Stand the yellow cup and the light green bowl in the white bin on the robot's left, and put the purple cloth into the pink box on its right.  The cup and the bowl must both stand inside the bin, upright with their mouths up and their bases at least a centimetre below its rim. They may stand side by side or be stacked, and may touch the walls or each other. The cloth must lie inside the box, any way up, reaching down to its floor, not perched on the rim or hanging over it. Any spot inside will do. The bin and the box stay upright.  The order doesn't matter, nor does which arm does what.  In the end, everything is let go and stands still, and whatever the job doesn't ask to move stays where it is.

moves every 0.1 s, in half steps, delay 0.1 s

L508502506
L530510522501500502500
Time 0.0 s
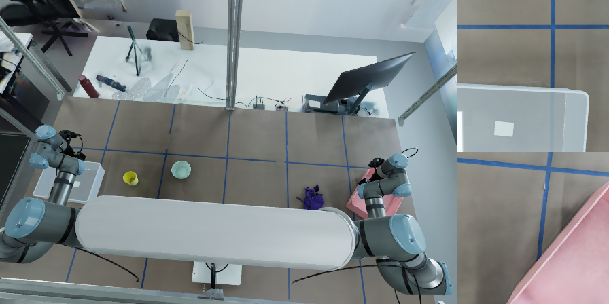C564 R700867367496599488600505504088 L293859401498600495600502494088

L565522547503502503500
L613538574503504503500
L664556596505504503500
L720574608509506501500
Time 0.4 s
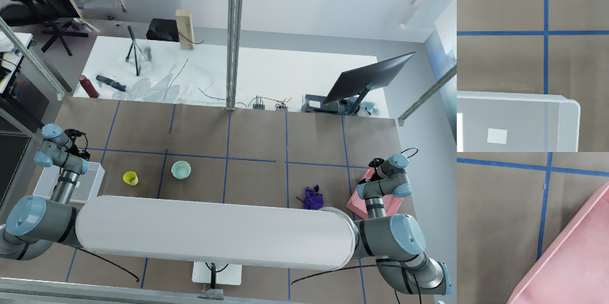C564 R700867367496599488600505504088 L300861405497600496600503493088

L685562585506504500500
L726574581508504498500
L766586566508504491500
L720572549506502492500
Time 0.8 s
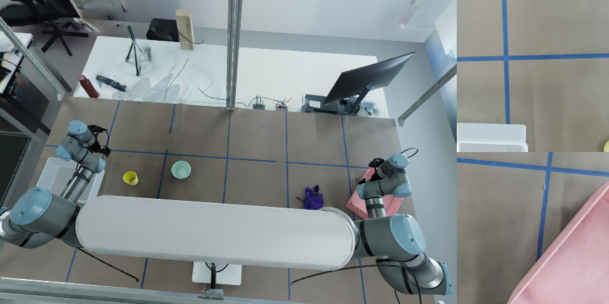C564 R700867367496599488600505504088 L324869417497600499600503492088

L766584535507502487500
L701562519503502489500
L746574503503500484500
L785582481502500479500
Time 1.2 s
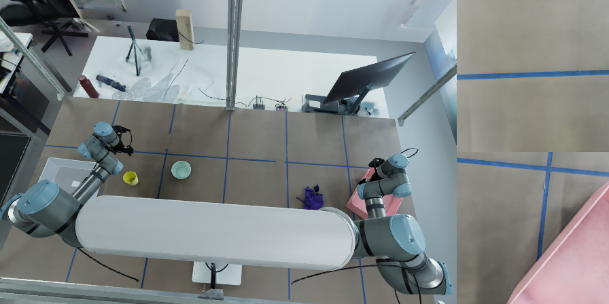C564 R700867367496599488600505504088 L353878422501600501600499491088

L736568479501500483500
L763570458497498478500
L766566439497498476500
L709552446496498480500
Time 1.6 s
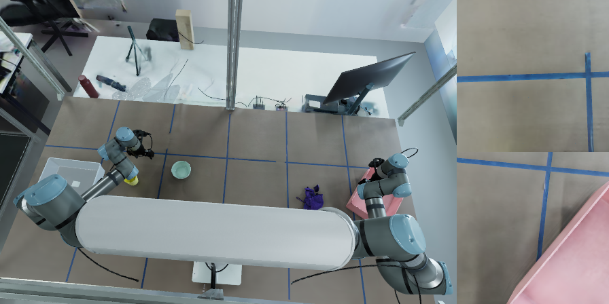C564 R700867367496599488600505504088 L383887420509600502599492491088

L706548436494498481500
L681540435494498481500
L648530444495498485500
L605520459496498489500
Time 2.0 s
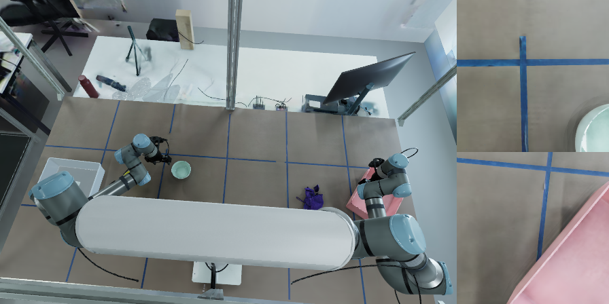C564 R700867367496599488600505504088 L409893413517599500598483492088

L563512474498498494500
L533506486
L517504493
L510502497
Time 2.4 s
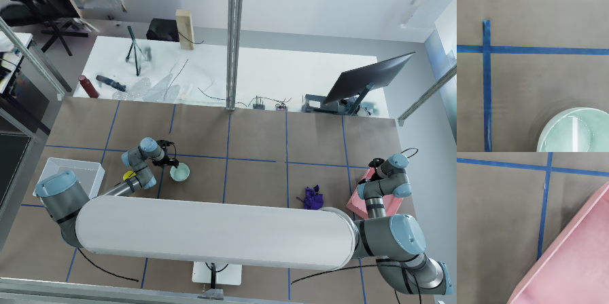C564 R700867367496599488600505504088 L418895409520598499598480493088

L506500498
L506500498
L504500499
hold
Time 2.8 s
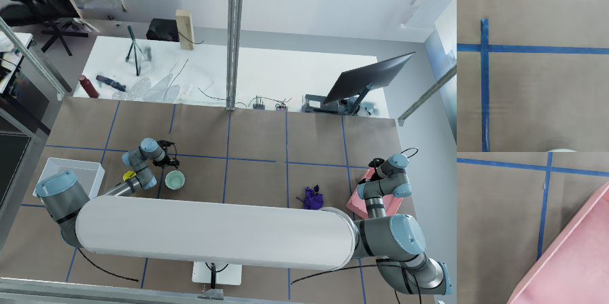C564 R700867367496599488600505504088 L419895408520598499598480493088

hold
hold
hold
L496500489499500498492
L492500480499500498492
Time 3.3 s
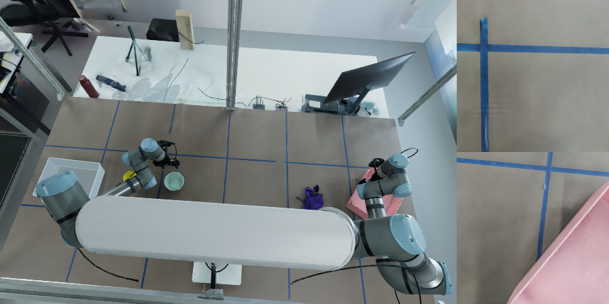C564 R700867367496599488600505504088 L419895408520598499598480493088

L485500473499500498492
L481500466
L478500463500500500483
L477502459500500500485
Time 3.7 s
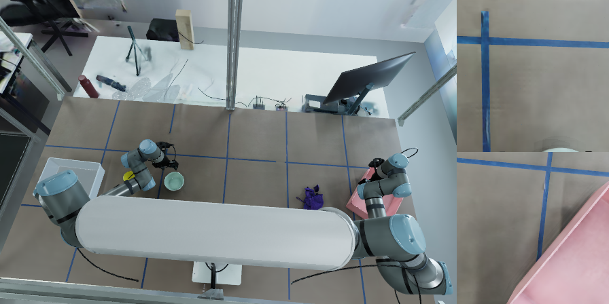C564 R700867367496599488600505504088 L418895406521598499597479493080

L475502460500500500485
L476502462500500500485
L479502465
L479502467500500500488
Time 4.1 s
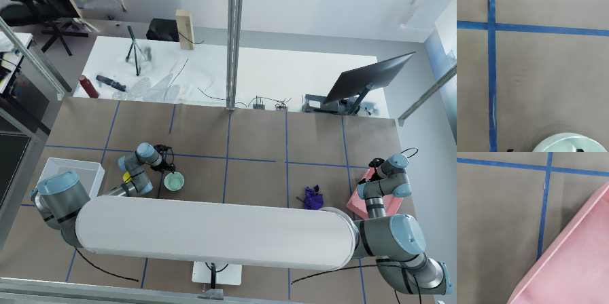C564 R700867367496599488600505504088 L415895401521598499597479493065

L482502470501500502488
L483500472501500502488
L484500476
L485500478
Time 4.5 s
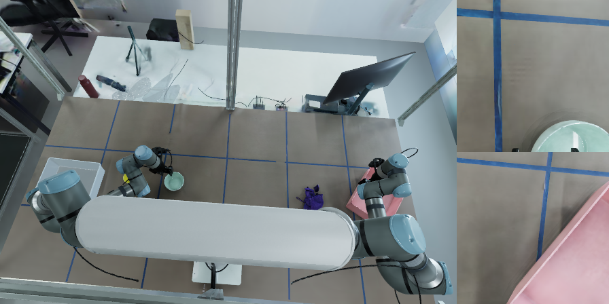C564 R700867367496599488600505504088 L413895397521598499598479493054

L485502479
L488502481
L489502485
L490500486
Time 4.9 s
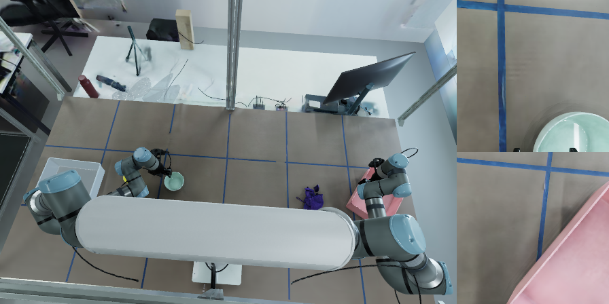C564 R700867367496599488600505504088 L412895395521598499598479493052

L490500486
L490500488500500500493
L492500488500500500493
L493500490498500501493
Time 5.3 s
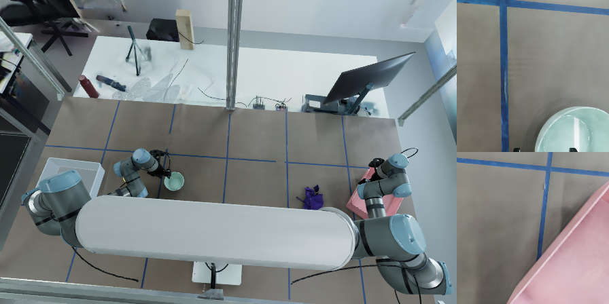C564 R700867367496599488600505504088 L411895393521598499598479493052

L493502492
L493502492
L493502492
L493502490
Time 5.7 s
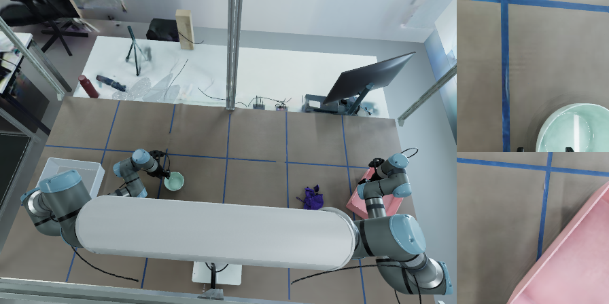C564 R700867367496599488600505504088 L411895392521598499598479493046

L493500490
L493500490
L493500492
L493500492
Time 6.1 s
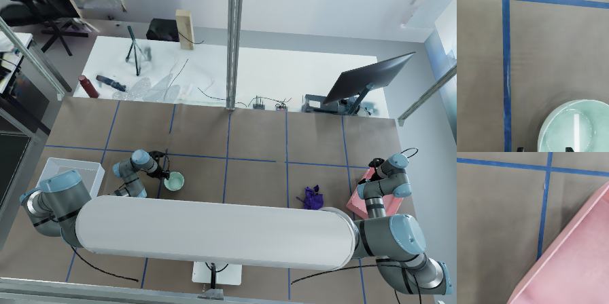C564 R700867367496599488600505504088 L410895391520598498598479493046

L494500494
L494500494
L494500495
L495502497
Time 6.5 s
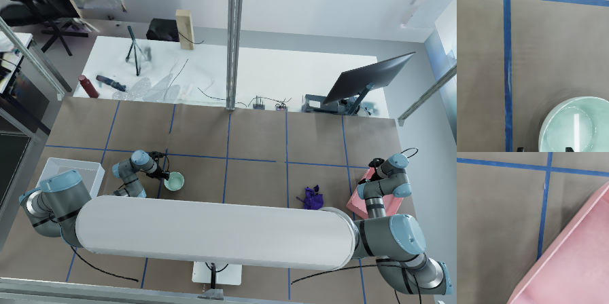C564 R700867367496599488600505504088 L410895390520598498598479493046

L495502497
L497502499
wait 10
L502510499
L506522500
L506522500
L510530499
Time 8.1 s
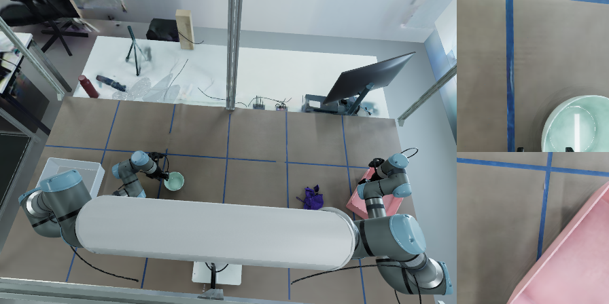C564 R700867367496599488600505504088 L409897390520598498598480493046

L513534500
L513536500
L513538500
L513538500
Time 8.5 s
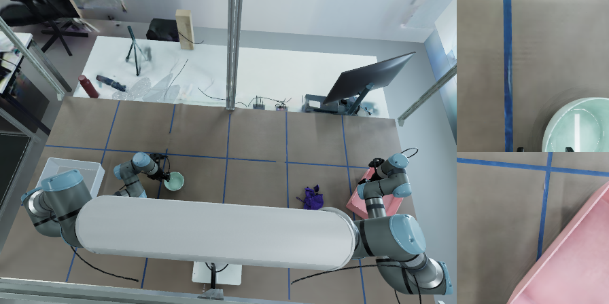C564 R700867367496599488600505504088 L410900390520598498598480493046

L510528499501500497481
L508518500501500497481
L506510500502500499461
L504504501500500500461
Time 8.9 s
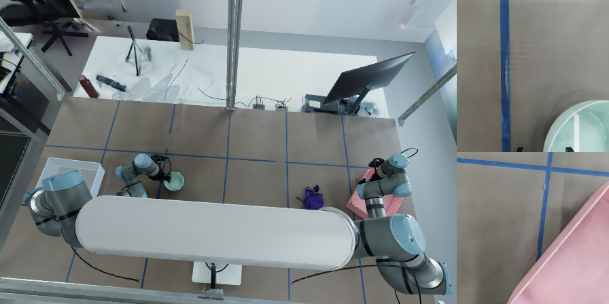C564 R700867367496599488600505504088 L411904390521598498598479493040

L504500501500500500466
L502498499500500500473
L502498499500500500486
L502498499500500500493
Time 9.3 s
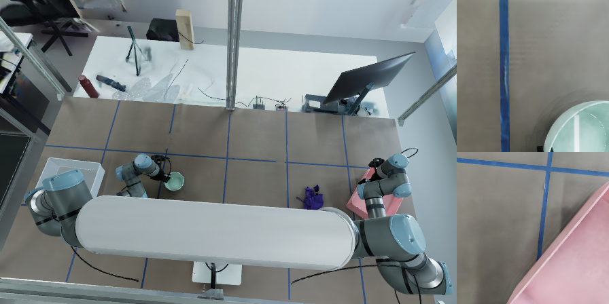C564 R700867367496599488600505504088 L411905390521598499598479493005

L502486499
L502474499
L502462499
L501454502
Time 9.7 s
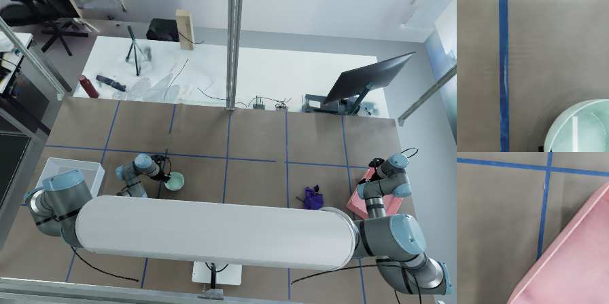C564 R700867367496599488600505504088 L411903390520598499598480493003

L499450503
L496450501
L496448501
L494448502
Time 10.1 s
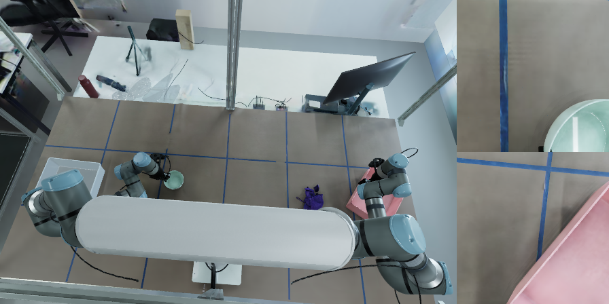C564 R700867367496599488600505504088 L411898390520598499598480493003

L494450502
L492450502
L488450502
L485450500
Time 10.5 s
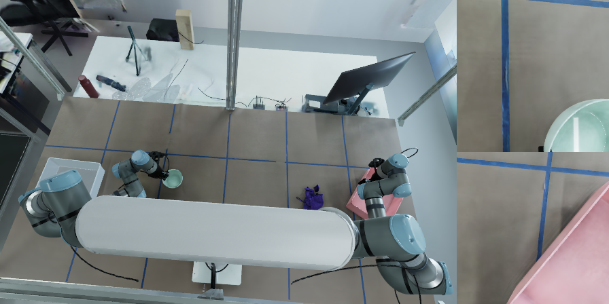C564 R700867367496599488600505504088 L410892390520598499598480493003

L484450501
L484450501
L484452501
L484454501
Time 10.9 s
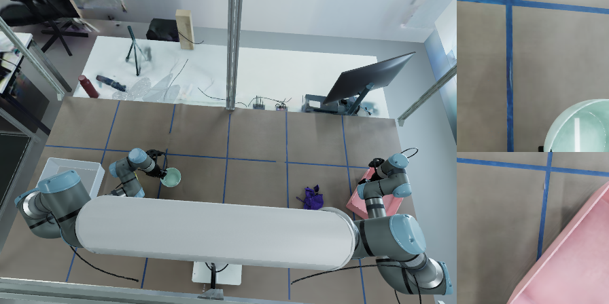C564 R700867367496599488600505504088 L408887389520598499598480493003

L482454502
L479454500
L477454501
L477454501
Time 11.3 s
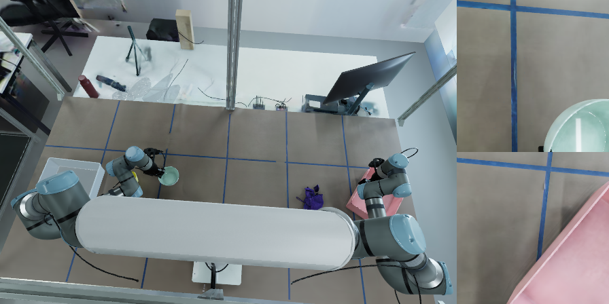C564 R700867367496599488600505504088 L406881389520598499598480493003

L477454499
L481462500
L485472500
L492482500
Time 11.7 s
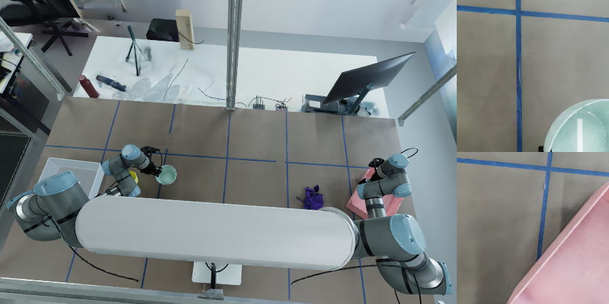C564 R700867367496599488600505504088 L404877389520598499598480493003

L496490501
L498494501
L499496503
L501496502
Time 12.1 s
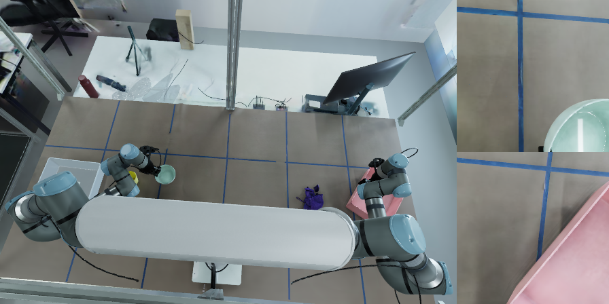C564 R700867367496599488600505504088 L403875389520598499598480493003

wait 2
L491498505
L465500517501502502497
L425504534502504506497
L372508554502504512497
L320510568501504516497
L271506577500504519497
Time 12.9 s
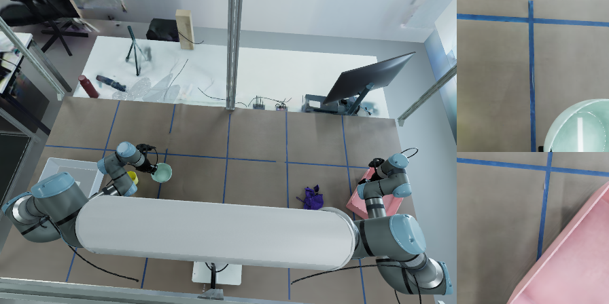C564 R700867367496599488600505504088 L395875393518598499598482492003

L226502575498504520497
L279500556498504513497
L254494545497502511497
L232488529496502508497
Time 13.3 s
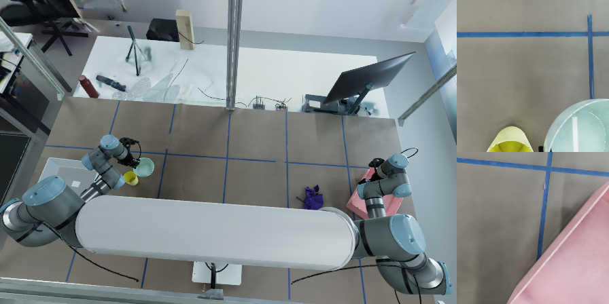C564 R700867367496599488600505504088 L367876402511599498599489490003

L284490519495500506497
L256486502
L242482484496498499497
L291486481
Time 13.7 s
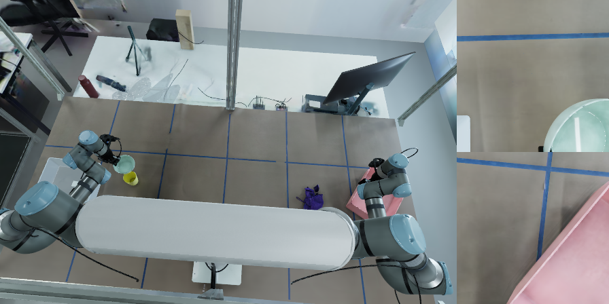C564 R700867367496599488600505504088 L338874405508600497599492489003

L275484463496498495497
L272484445497496490497
L264484429498496488497
L268488415501496483497
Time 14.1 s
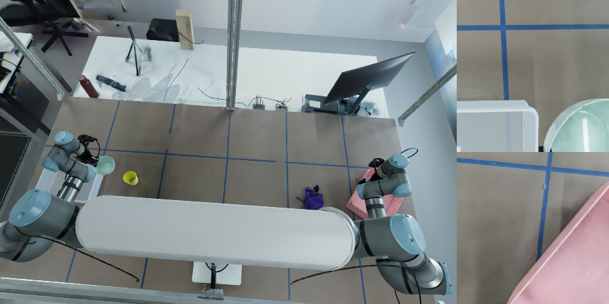C564 R700867367496599488600505504088 L310872401509599495599490490003

L291492408503496482497
L323496408505496482497
L362498419505496484497
L403500436505496488497
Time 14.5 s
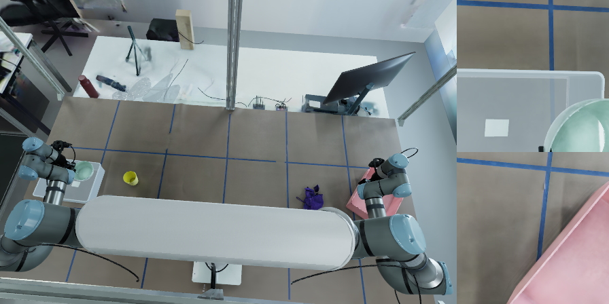C564 R700867367496599488600505504088 L284871391516599496598484492003

L439502458504498492497
L465502475
L481502487
L491502492
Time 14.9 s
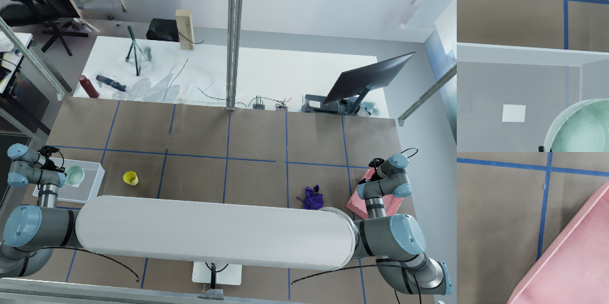C564 R700867367496599488600505504088 L275870385520598498598480493003

L494502495
L497502497
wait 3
L500512500
L500524500
L500536500
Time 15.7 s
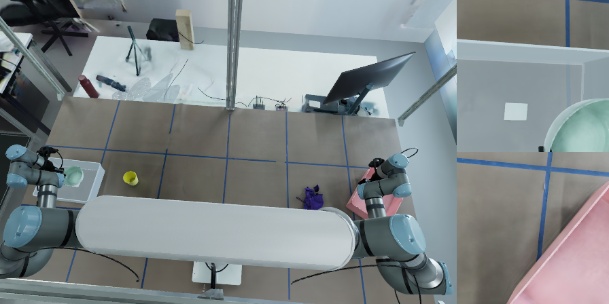C564 R700867367496599488600505504088 L274871385520598499598480493003

L500534500
L502538499
L502540499
L502544499
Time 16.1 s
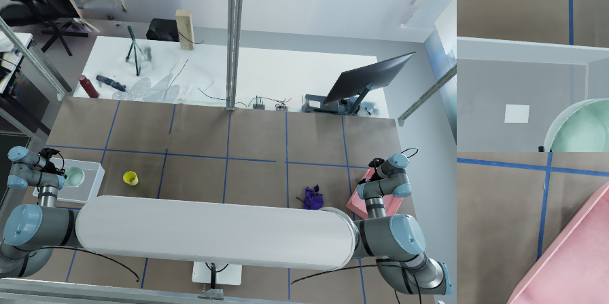C564 R700867367496599488600505504088 L274875385520598499598480493003

L502548499
L502550499
L502550499
L503548501
